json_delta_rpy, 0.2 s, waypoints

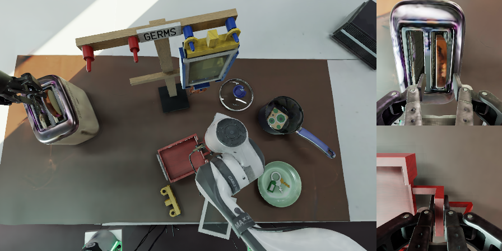R 494 -98 64, -5 2 -100, 40 -92 -4, 12. L 634 490 257, 0 1 -100, 47 -88 -1, 46. Camera 470 4 763, 15 -2 -99, 0 -100 2

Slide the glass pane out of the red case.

{"right": {"position": {"x": 9.9, "y": 9.2, "z": -18.5}, "rotation": {"roll": 0.6, "pitch": -0.6, "yaw": -0.5}, "grip": 0.00}, "left": {"position": {"x": 0.0, "y": 0.1, "z": 0.1}}}
